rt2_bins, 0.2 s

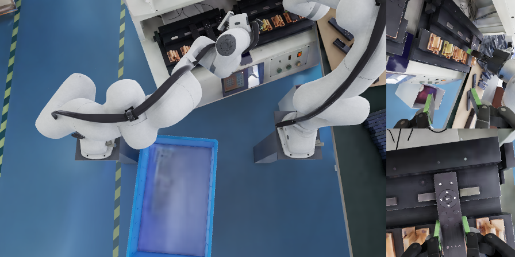R 596 -470 72, 32 12 -94, 34 -94 0, 35. L 353 -250 227, 56 -46 -69, 53 -44 73, 62. Camera -307 12 1258, 23 1 -97, 0 -100 -1

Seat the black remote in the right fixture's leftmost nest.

0 128 128 129 126 127 128 103 128 128 128 128 128 128 75
